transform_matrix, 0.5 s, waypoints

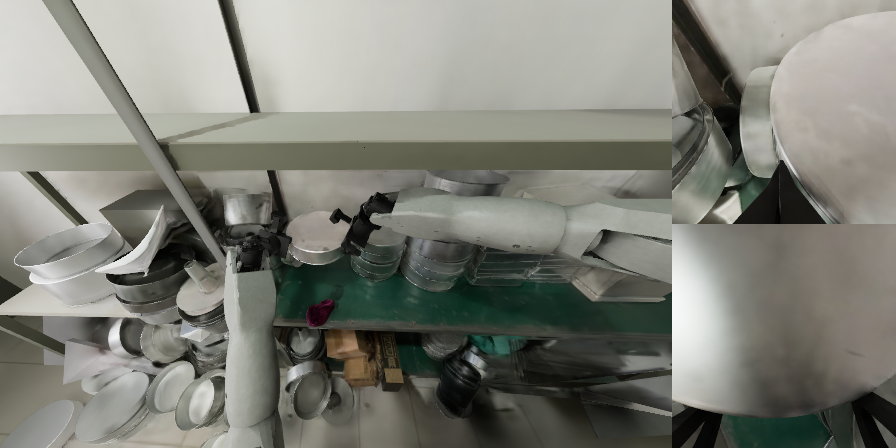R 646 15 284, 34 33 -88, 89 -40 19, 89. L 665 248 292, 87 -16 -47, -27 -95 -18, 0. Base. Camera 153 62 730, 80 0 -60, -1 -100 -1
right matrix: 0.291 0.894 0.340 0.646 0.852 -0.404 0.333 0.015 0.435 0.192 -0.879 0.284; gripper: 0.089
left matrix: 0.417 -0.272 0.867 0.665 -0.284 -0.945 -0.160 0.248 0.864 -0.180 -0.471 0.292; gripper: 0.000
base: 0.000 0.000 0.000

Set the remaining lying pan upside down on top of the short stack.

right matrix: 0.366 0.848 0.382 0.651 0.809 -0.493 0.319 -0.015 0.460 0.192 -0.867 0.281
left matrix: 0.394 -0.391 0.832 0.694 -0.321 -0.907 -0.274 0.215 0.861 -0.159 -0.483 0.286
